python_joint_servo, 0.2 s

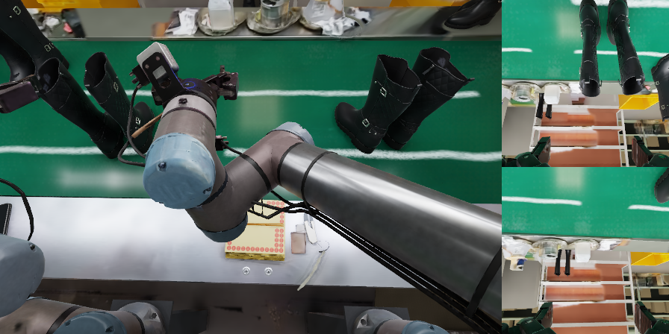R joints 133 -82 111 -185 -123 15, 485 123 434, 94 11 -32, -11 99 1, 88. L joints 82 -133 133 -155 -81 -3, 403 428 483, 91 3 -42, -3 100 0, 88. Camera 79 3 780, 48 3 -88, 3 -100 -2
right.servo_j([2.317, -1.430, 1.929, -3.229, -2.154, 0.263])
right.gripper.move(0.088)
left.servo_j([1.439, -2.316, 2.322, -2.701, -1.416, -0.056])
left.gripper.move(0.088)

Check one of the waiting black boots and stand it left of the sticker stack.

right.servo_j([2.214, -1.631, 1.995, -3.082, -2.073, 0.234])
